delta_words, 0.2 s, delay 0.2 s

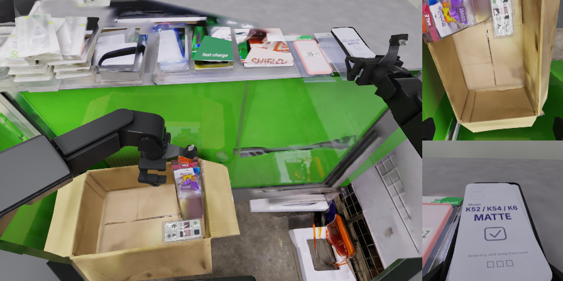R 458 422 590, -11 20 97, 99 0 12, 77. L -132 590 307, -6 100 -1, 1 -1 -100, 99. Camera 1140, 3 83 56, 100 -3 0

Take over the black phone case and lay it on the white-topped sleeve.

R right 1 down 24 away 5 tipnear 1 close 6 L tipaway 0 open 1
